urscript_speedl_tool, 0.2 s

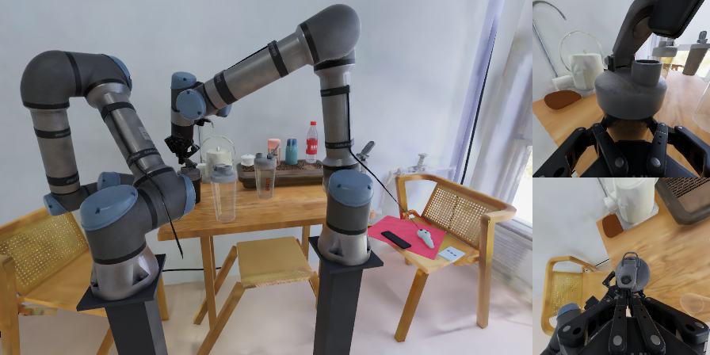R -324 262 917, -23 92 31, 94 29 -18, 6. L -316 400 956, 68 35 64, 69 0 -73, 76. Camera 455, 0 34 94, 100 0 0

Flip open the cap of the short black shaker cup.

speedl(in_tool([0.148, 0.000, 0.002, 0.00, -0.01, 0.01]), a=5) # right
rq_move(237) # right
speedl(in_tool([0.000, 0.000, 0.000, 0.00, 0.00, 0.00]), a=5) # left
rq_move(151) # left
